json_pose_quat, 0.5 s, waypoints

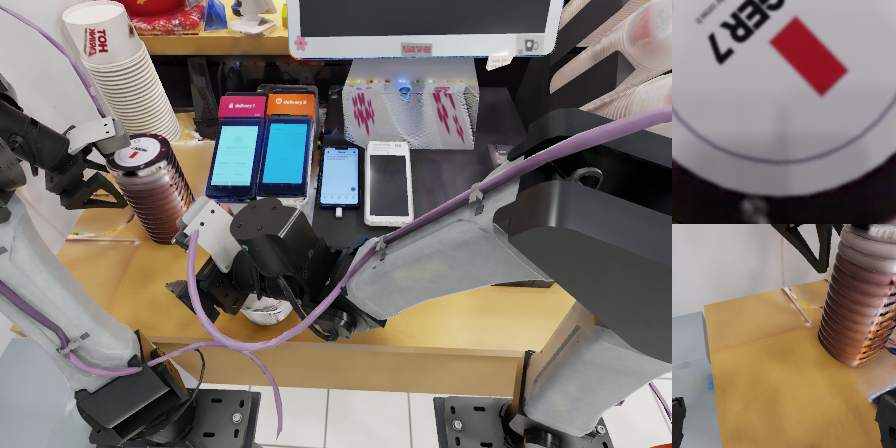R 173 207 150, 33 88 -33, 93 -36 -2, 89. L 328 396 139, 23 -37 -90, -86 -50 -1, 89. Camera -83 -1 561, 62 4 -79, 3 -100 -2
{"right": {"position": [0.173, 0.207, 0.150], "rotation": [0.335, -0.675, -0.457, -0.472], "gripper": 0.089}, "left": {"position": [0.328, 0.396, 0.139], "rotation": [0.108, 0.845, -0.486, 0.197], "gripper": 0.089}}

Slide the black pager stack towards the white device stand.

{"right": {"position": [0.181, 0.200, 0.145], "rotation": [0.314, -0.689, -0.445, -0.478]}, "left": {"position": [0.323, 0.401, 0.136], "rotation": [0.108, 0.848, -0.485, 0.183], "gripper": 0.090}}
